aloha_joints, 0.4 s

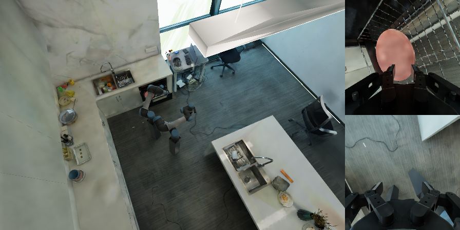R joints -204 -117 112 -85 -91 18, 327 -255 699, 0 -2 -100, -67 -74 2, 85. L joints -160 -22 81 -137 -56 -20, 525 726 138, -35 48 -81, 48 -65 -59, 35. Camera -727 -806 2987, 35 29 -89, 64 -77 0
[-2.801, -0.387, 1.410, -2.383, -0.971, -0.357, 0.42, -3.566, -2.034, 1.949, -1.488, -1.588, 0.311, 1.00]

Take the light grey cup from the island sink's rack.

[-2.803, -0.394, 1.410, -2.381, -0.972, -0.359, 0.41, -3.566, -2.034, 1.949, -1.488, -1.588, 0.311, 1.00]
